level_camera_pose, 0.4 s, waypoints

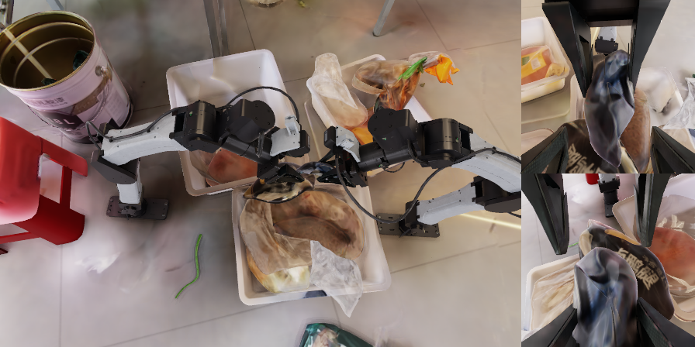R 149 651 287, -79 61 -3, 10 18 98, 41. L 90 636 293, 82 56 -10, -5 -10 -99, 63. Camera 1020, 1 92 40, 100 -1 0
R537663322421561497510518598041 L522659323582556490495490401063

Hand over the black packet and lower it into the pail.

R537663322421561497510518598000 L527663323581558491497489401063
